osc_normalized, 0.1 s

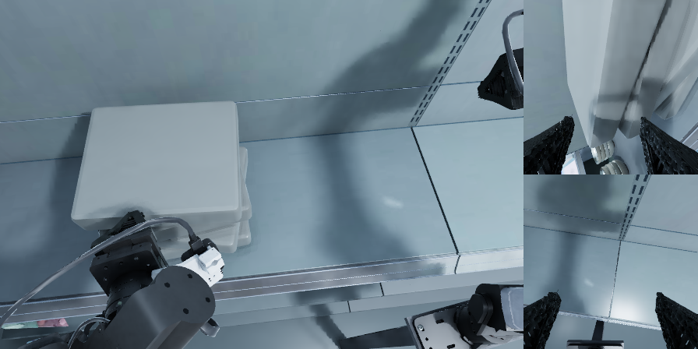R 279 -358 313, 48 1 -88, 0 -100 -1, 94. L 217 179 231, 87 1 -50, -49 -7 -87, 66. Camera 43 60 677, 45 -11 -89, -24 -97 0

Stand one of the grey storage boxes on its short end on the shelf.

[0.000, 0.000, 0.000, 0.000, 0.000, 0.000, -1.00, 0.000, -0.020, -0.006, 0.022, -0.011, -0.015, -0.41]
